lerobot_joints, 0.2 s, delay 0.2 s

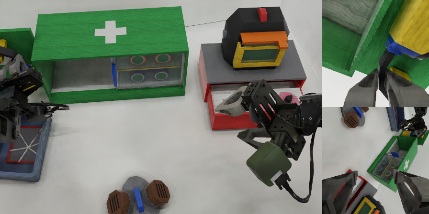R joints 33 -38 56 24 31 -127, 219 -97 273, 44 56 -71, 41 58 71, 69. L joints 15 28 45 12 -74 149, 483 365 185, 100 3 -1, -3 90 -44, 7. Camera -104 59 826, 55 -4 -83, -7 -100 0
{"right_j1.pos": 32.8, "right_j2.pos": -38.2, "right_j3.pos": 56.1, "right_j4.pos": 24.2, "right_j5.pos": 31.0, "right_j6.pos": -127.0, "right_grip.pos": 98, "left_j1.pos": 14.6, "left_j2.pos": 28.4, "left_j3.pos": 44.7, "left_j4.pos": 12.1, "left_j5.pos": -74.0, "left_j6.pos": 148.7, "left_grip.pos": 10}

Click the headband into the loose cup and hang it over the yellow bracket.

{"right_j1.pos": 32.8, "right_j2.pos": -38.2, "right_j3.pos": 56.1, "right_j4.pos": 24.2, "right_j5.pos": 31.0, "right_j6.pos": -127.0, "right_grip.pos": 100, "left_j1.pos": 13.7, "left_j2.pos": 30.9, "left_j3.pos": 42.4, "left_j4.pos": 11.5, "left_j5.pos": -75.0, "left_j6.pos": 149.1, "left_grip.pos": 0}
